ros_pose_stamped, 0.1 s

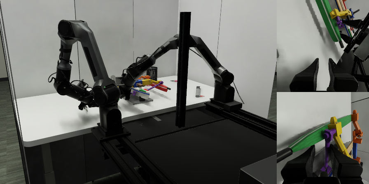R 306 107 70, 73 0 -68, 66 -20 72, 29. L 237 248 60, 17 -83 -54, -40 -56 73, 19. Camera -816 626 453, 84 -46 -29, -49 -87 -1
right_pose: {position: {x: 0.3057, y: 0.1074, z: 0.0702}, orientation: {x: 0.710, y: 0.579, z: 0.311, w: 0.253}}
right_gripper: {position: 0.0291}
left_pose: {position: {x: 0.2372, y: 0.2484, z: 0.0601}, orientation: {x: 0.866, y: -0.140, z: 0.170, w: 0.449}}
left_gripper: {position: 0.0190}

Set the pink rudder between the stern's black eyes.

right_pose: {position: {x: 0.3076, y: 0.1004, z: 0.1049}, orientation: {x: 0.708, y: 0.577, z: 0.319, w: 0.254}}
right_gripper: {position: 0.0500}
left_pose: {position: {x: 0.2372, y: 0.2486, z: 0.0600}, orientation: {x: 0.866, y: -0.141, z: 0.170, w: 0.449}}
left_gripper: {position: 0.0192}
